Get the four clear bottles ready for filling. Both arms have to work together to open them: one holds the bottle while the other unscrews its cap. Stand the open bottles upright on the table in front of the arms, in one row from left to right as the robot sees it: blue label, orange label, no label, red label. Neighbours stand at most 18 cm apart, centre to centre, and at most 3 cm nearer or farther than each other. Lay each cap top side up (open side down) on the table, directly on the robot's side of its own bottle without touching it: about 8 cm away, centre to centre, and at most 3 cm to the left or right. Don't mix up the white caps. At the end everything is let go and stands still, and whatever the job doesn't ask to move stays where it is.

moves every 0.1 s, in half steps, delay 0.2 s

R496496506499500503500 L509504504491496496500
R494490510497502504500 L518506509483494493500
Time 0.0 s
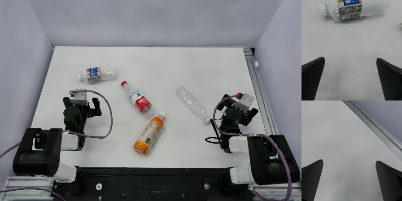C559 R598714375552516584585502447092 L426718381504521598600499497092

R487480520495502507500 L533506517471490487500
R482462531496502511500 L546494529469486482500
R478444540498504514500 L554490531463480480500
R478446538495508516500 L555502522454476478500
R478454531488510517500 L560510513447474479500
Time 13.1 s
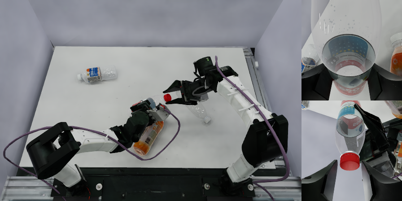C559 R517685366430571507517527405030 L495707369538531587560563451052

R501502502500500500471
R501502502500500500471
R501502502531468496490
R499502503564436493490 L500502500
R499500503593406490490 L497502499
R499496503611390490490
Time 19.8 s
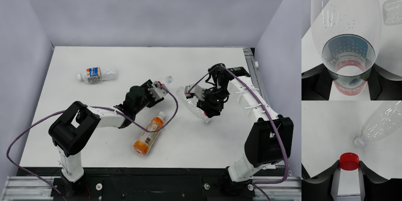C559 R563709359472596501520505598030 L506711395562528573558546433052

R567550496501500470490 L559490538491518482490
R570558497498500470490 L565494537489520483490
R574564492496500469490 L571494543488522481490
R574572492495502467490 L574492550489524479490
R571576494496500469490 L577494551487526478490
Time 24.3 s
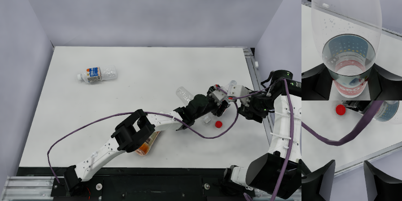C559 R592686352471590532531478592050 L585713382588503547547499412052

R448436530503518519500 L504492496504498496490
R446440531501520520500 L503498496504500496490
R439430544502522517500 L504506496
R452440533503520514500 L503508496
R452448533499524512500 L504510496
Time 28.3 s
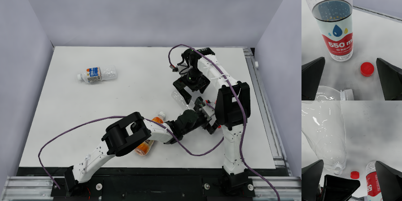C559 R550720388493600503576503565091 L573717366587505549549504413091

R509472491508494503500 L494428483510496488500
R511474490507494501500 L496430479510498488500
R509470491507496501500 L498430483509498487500
R505464497510496502500 L498432487507500487500
R504462503513498503500 L497434495507500487500
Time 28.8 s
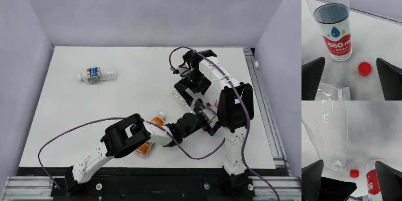C559 R552721386494600502574504567091 L572715364586503551551506414091

R504462503513498503500 L496436497505500488500
R504464503511498504500 L497434499505500488500
R504464503510498502500 L496436497505500488500
R502468504510500502500 L497440499505500488500
R501478502 L499456498504500491500
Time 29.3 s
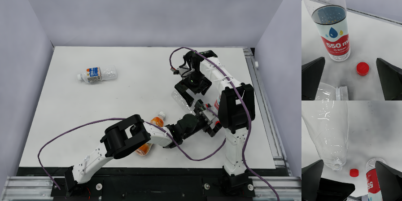C559 R552719386493600504573502568091 L572713363586502551551506414091

R503492501 L500484500
R502504499 L500512500
R502510499 L500524500
R502510499 L500522500
R500508500 L500522500
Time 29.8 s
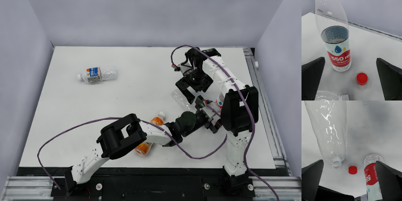C559 R552715386492599508573501568091 L572704363586495551551505414091

R500508500 L500520500
R500508500 L500520500
R500506500 L500520500
R500506500 L500520500
R500506500 L500518500
R500506500 L502518499
R495506503499502503500 L499522494502502513500
R488504508501504506500 L496522488506504521500
R482502509505508511500 L491522487512508532500
R479500511508512516500 L488516484514512538500
R475496508509516522500 L481504485517518543500
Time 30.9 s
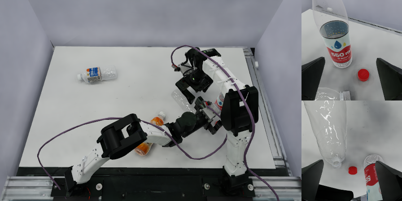C559 R552716387491599509574500568091 L571709363586502551550511414091

R472486507512518525500 L478484487520522544500
R469474513516520528500 L473466491523524542500
R464462518520520530500 L471458492523526542500
R462454523522522531500 L466466499524524544500
R462454523521522534500 L460476504520524546500
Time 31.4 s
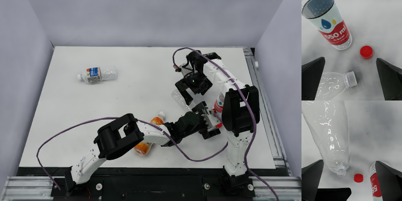C559 R549719387484598511579506560091 L567716360587524543535532412091

R462456523519522533500 L460478509521524547500
R461456526519522533500 L461470511520524546500
R461456529519522533500 L463456516521526543500
R461454529516522532500 L468442520522526540500
R463448529516522532500 L470434526521526539500
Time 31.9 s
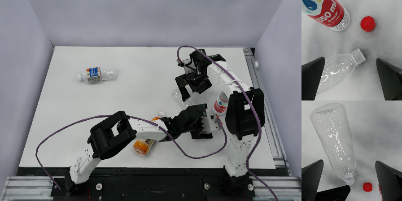C559 R546718390473594521585513550091 L559723360579550536510548413091

R461446530516520532500 L467436528520526539500
R463442529515520530500 L465440529519526542500
R463440529512520530500 L461446529517526543500
R463440529512518530500 L458450532518526545500
R466436530512518528500 L454462534516524546500
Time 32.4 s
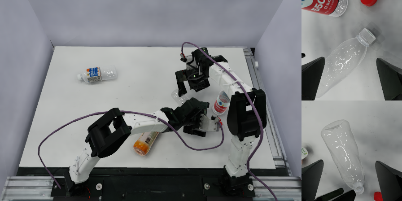C559 R542715394465589528589522540091 L553720365567567532483556419091

R465432533513518527500 L452474537516524550500
R466430535513518527500 L449488541515522553500
R467426537514516524500 L447500542514520555500
R469424537516514523500 L444504537511518555500
R472428534514510520500 L452500528509514545500
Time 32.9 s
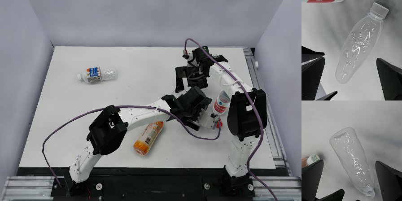C559 R539713396460586531590531529091 L548715372552579532457557430091

R475434530513508518500 L456494524508512538500
R478438527512506516500 L461490521507510532500
R478444524512506516500 L467488523507510528500
R481448521512506514500 L470488524506508526500
R481448521512504514500 L470488524505506524500
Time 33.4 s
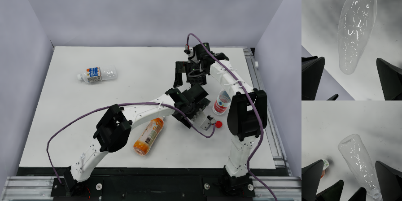C559 R537709398458584535590535524091 L542716375536588533439548437091

R480446523512504514500 L471486523507506523500
R480446523513504513500 L471486519507506523500
R482446522512502512500 L476486514504504518500
R483452520512502512500 L481484512503502510500
R485452519512500510500 L485484510
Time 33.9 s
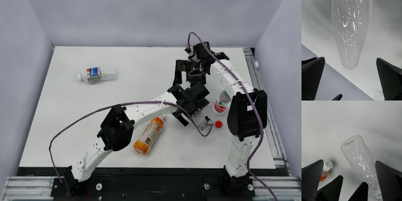C559 R536708399457583535590537521091 L540717378526590534430542443091

R484456517512500510500 L487484509
R484456517512498510500 L487484509
R487460515511498508500 L488484508
R489470510510498506500 L490484507
R494480505506500504500 L496482504
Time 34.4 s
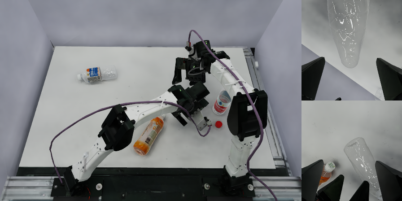C559 R535705401455581538589539522091 L539717378524591534428540443091

R498488501 L501486502
R499490498 L503490501
R499492498 L502492499
R499496498 L503492501
R501500497 L502494499
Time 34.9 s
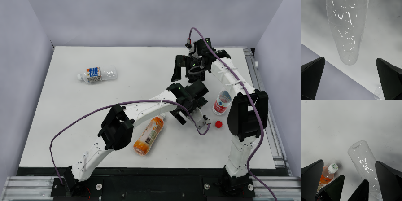C559 R534702402454579540589540523091 L538716379523591534428540443091

R501506497 L502494499
R501508497 L502494499
R501508497 L502494499
R501508497 L502494499
R501508497 L502494499
R501508497 L502494499
R502508499 L502494499
R502508499 L502494499
R502506499 L502494499
R501504506 L508520516
R502500513498502501500 L515544530500504500500
R503500514 L515546530
R501494524496504502500 L520572539
R503492532496506504500 L520600537
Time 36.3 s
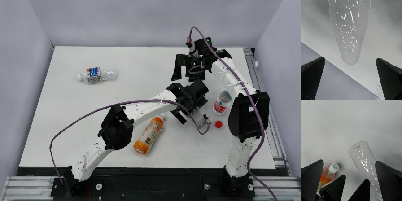C559 R534701402453578541588540524091 L539715381525590536429542444091

R504492536492508506500 L521608530496504504500
R511498530489510505500 L518602522496504504500
R512502521486510507500 L512574514
R511500517487510509500 L510552511
R510498511487510509500 L508544507
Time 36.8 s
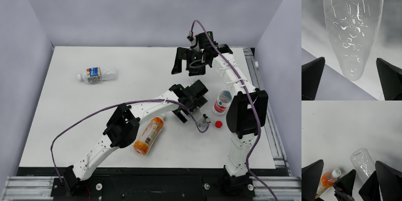C559 R535696408453576544588542521091 L541725386524590536428541444091

R510496511487510511500 L505546506
R510496506487510511500 L504546503495502503481
R512496505487512511500 L504544503495502503481
R511496504487512511492 L501542502495502503464
R511494504489512510492 L503530501496502502477
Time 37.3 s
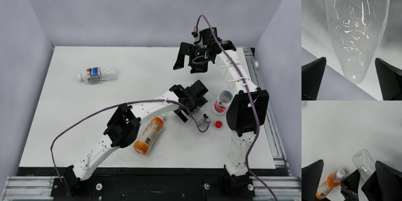C559 R537693410452575545587547514091 L542727387525590536428542445074

R508490503489512510489 L504514500497502499460
R509486500492510511494 L504508498497502499460
R508480498492510511492 L497486490497500499460
R506476495492510511495 L489464483498500501460
R504470491493512513492 L473446487495498494460
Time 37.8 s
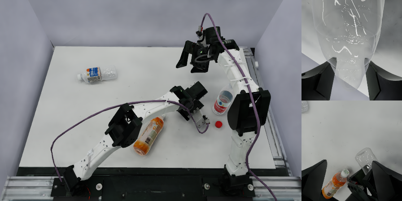C559 R538692411452575546586551507077 L542730387525590535428541445050

R503464487495512512494 L457430490491496487490
R500458482497512513491 L436418501485494474490
R499454476498510510495 L429406519484490463490
R495454467496510511492 L428408536483488453490
R488462463496510509495 L435422539481490449490
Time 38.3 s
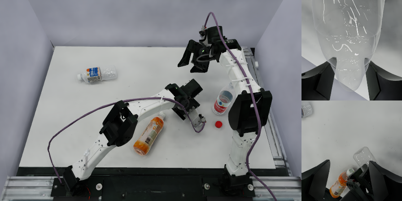C559 R539689409451574547583556499065 L533725387529592529431540440050

R488478468493506508500 L459446520484494459490
R484484463493506508495 L464458518483496457490
R477484462494506505495 L464460518482496455490
R477486462494504505500 L470462508482498460490
R468476462498504505500 L461452521483496457490
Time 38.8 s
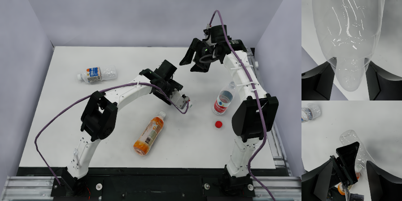C559 R538684404451573548581559493056 L520718396547585523446548431050

R467474461500506504500 L455446531483494453490
R474482466499506503500 L468452516484496459490
R470482470499506503500 L463454516483496457490
R471482477501508502500 L472454512483498457490
R476492478500508500500 L479456504484500459490
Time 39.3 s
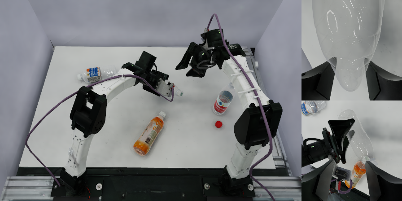C559 R532679397448571547578562492056 L508716406562576520461551423050

R473494478500506500500 L483454502484500459490
R474492484501506502500 L485458501484500463490
R474492488503506501500 L489460496485500465490
R479494493503506501500 L496464491486500471490
R480498496502506499500 L505470487488502475490
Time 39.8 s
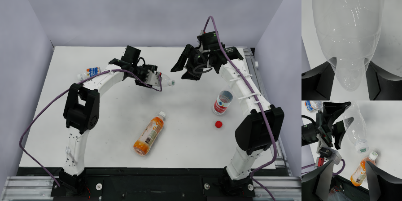C559 R527678392448571547577563490056 L501712412575564517474552419050

R482498500502506499500 L509474482488502479490
R483500502 L510476479488502481490
R482502500 L506478481487502482490
R481502503 L504480485488500484490
R486502503 L503482483488500486490
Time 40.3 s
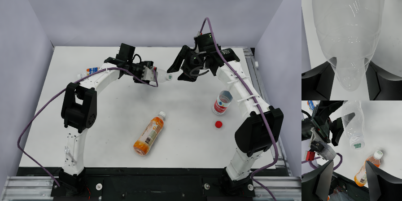C559 R523678391448571547576564489056 L501709413581557516480552417050

R491502504 L505484482490502489490
R496502504 L506488481491502491490
R498502505 L505490479492502493490
R498502505 L505490482492502493490
R498502505 L505490482492502493490
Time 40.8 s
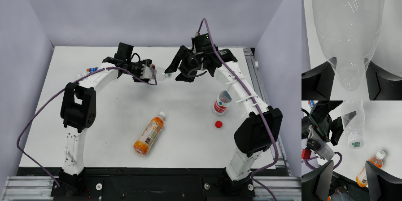C559 R522678391448571548576564488056 L501708413582555515482551416050

R497502504 L505490482495502494490
L502492486
L500488491
L501480497
L501478502
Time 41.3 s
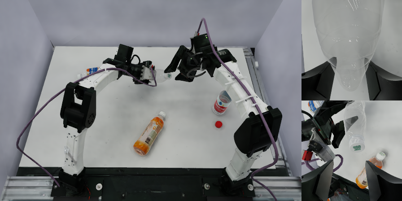C559 R521678391449571549577563488056 L501710411584554512482547413050

L501486502
hold
L499508503
L498510501
L498510501
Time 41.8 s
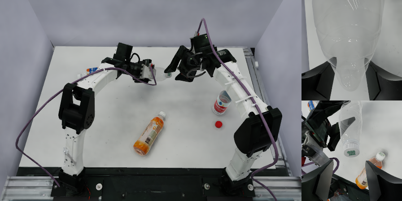C559 R521678391449571549577563488056 L501706411585552513483550415050

L498510501
L498508501
L498510501
L498508501
L498510501
L498508501
R491518504 L498508501
R482534509501500502500 L498508501
R477540516 L498508501
R475536521 L498508501
R479520526 L500508500
R486520525 L500508500
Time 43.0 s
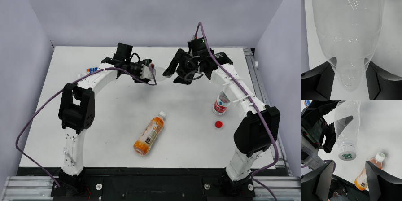C559 R519682391448571548576564489056 L501706411585552513483550415050

R491526518 L500508500
R494528514 L500508500
R495526512 L500506500
R496526509 L500506500
R496526509
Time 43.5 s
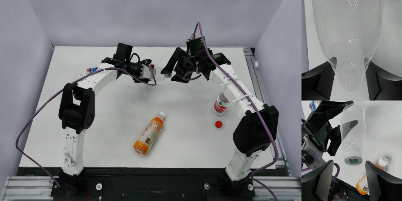C559 R518681393448568551575565490056 L501707411584552513483549415050

R497524508
R498514505498502496460
R501504502500502500460
R500496500502500499460
R500494500503500501472
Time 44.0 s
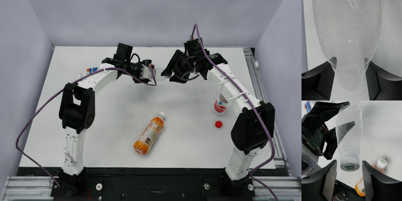C559 R517686394449571549577563488029 L501707411584552513483549414050

R500492500503500501472
R500492500503500501472
R500492500524468477490
R500492500548436454490 L499500503
R499492498569408432490
R498490501579392421490
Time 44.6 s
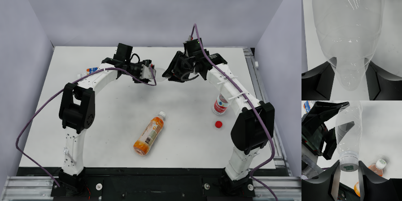C559 R517686394449570550581559498029 L501707411584552513483549415050

R500490500583384416490 L499502503
R500490500584380413490
R500490500584378413490 L497502504
R499486498586376413490 L498500505
R498486496586376413490 L500498504
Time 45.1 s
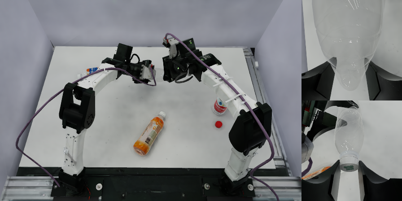C559 R517687394451571551574504567029 L501708411584553513483549414050

R499484494586376413490 L502498504
R499480494587376414490 L502492504
R497480495587376414490 L503486505
R496482496587374414490 L503486505
R496482496587376414490 L503486505
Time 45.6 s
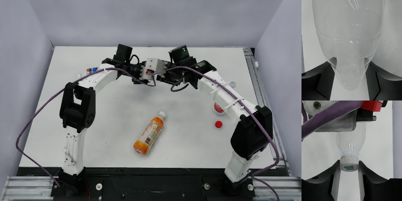C559 R517688393452572550501444583029 L500710411583554512482547414050

R500476491565408437490 L501488506
R503472487540440460490 L500490509
R507466483521466479490 L498492510
R510466479509480491490 L496494511
R515466477504488496490 L499496512
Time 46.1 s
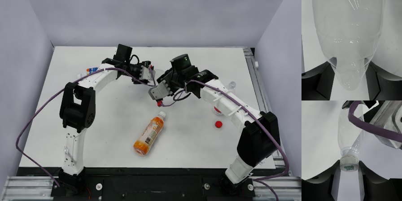C559 R518687393452572550444431546029 L500710412583554513483547414050

R515472477502492499490 L501494511
R513478476497494499490 L501494511
R513482476496494500490 L501490511504502496490
R516484474495494498490 L501488511504502496490
R515482477496494500490 L501488511504502496490
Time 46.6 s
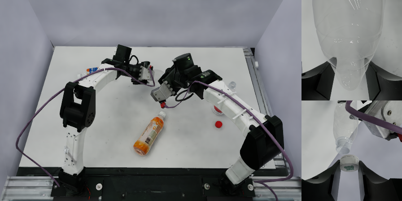C559 R519683391451571552442430541029 L499712412583554513483546413050

R512482479496494502490 L501486511506502495490
R509484482 L503484510506504495490
R508488485 L504482509506504495490
R508490485496496500490 L506482508506504495490
R508492485496496500490 L505482506506504495490
